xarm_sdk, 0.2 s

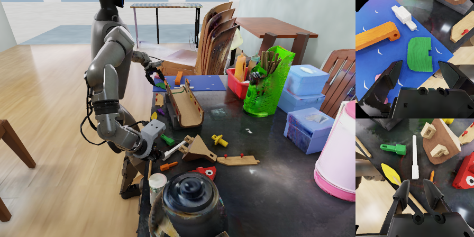R 33 -364 37, 62 30 -73, 44 -90 1, 28. L 234 225 22, 34 -62 -71, -87 -49 2, 76. Camera -124 -886 519, 33 78 -54, 92 -39 0
right.set_servo_cartesian([33.0, -364.3, 36.6, 179.6, -43.3, 26.2])
right.set_gripper_position(293)
left.set_servo_cartesian([233.6, 225.5, 21.6, 178.7, -44.6, -59.5])
left.set_gripper_position(791)

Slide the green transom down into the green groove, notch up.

right.set_servo_cartesian([33.1, -364.3, 36.6, 179.5, -43.3, 26.3])
right.set_gripper_position(294)
left.set_servo_cartesian([234.7, 223.1, 16.0, 179.3, -44.0, -59.8])
